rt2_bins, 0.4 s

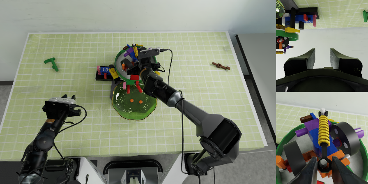R 427 -44 235, 80 15 -57, 20 -98 3, 18. L 265 259 218, 89 -15 -42, 17 99 0, 28. Camera -3 1 868, 41 -4 -91, -4 -100 3

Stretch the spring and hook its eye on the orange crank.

0 128 128 124 130 118 127 255 128 128 128 128 128 128 183
